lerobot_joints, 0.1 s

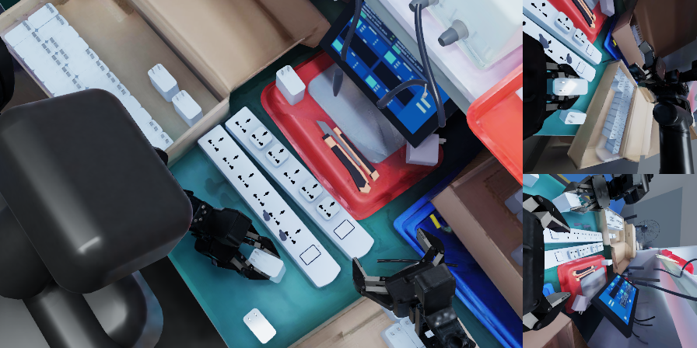R joints 4 -29 8 -93 -8 1 69, 389 -153 168, 17 91 -38, 98 -19 0, 107. L joints 22 23 -42 -123 -11 36 -20, 218 -70 103, 36 -73 -58, -89 -46 2, 31. Camera 128 -190 1200, 15 22 -96, 82 -57 0
{"right_j1.pos": 3.5, "right_j2.pos": -29.4, "right_j3.pos": 7.9, "right_j4.pos": -92.6, "right_j5.pos": -8.1, "right_j6.pos": 0.7, "right_j7.pos": 69.4, "right_grip.pos": 100, "left_j1.pos": 21.9, "left_j2.pos": 22.6, "left_j3.pos": -42.4, "left_j4.pos": -123.0, "left_j5.pos": -10.7, "left_j6.pos": 35.6, "left_j7.pos": -19.6, "left_grip.pos": 29}

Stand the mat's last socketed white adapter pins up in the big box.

{"right_j1.pos": 3.5, "right_j2.pos": -29.4, "right_j3.pos": 7.9, "right_j4.pos": -92.6, "right_j5.pos": -8.1, "right_j6.pos": 0.7, "right_j7.pos": 69.4, "right_grip.pos": 100, "left_j1.pos": 25.8, "left_j2.pos": 26.8, "left_j3.pos": -36.5, "left_j4.pos": -124.7, "left_j5.pos": -4.5, "left_j6.pos": 23.8, "left_j7.pos": -21.2, "left_grip.pos": 18}
